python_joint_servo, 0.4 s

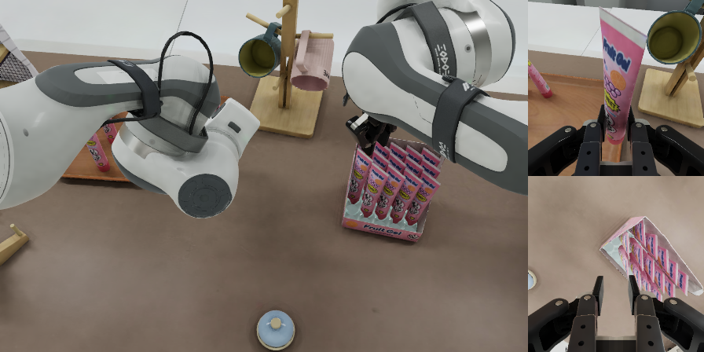R joints 65 8 -37 -100 3 107 -13, 517 -117 234, 1 0 -100, 66 -75 1, 30. L joints -23 4 -11 -127 101 146 -126, 616 177 157, 85 16 -50, 19 -98 2, 24. Camera 2 2 851, 57 7 -82, 12 -99 -1
right.servo_j([1.128, 0.132, -0.646, -1.749, 0.050, 1.869, -0.220])
right.gripper.move(0.030)
left.servo_j([-0.410, 0.076, -0.196, -2.225, 1.767, 2.541, -2.194])
left.gripper.move(0.024)

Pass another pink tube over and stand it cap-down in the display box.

right.servo_j([1.161, 0.116, -0.648, -1.597, 0.032, 1.693, -0.022])
left.servo_j([-0.450, 0.002, -0.236, -2.265, 1.678, 2.570, -2.091])
left.gripper.move(0.000)
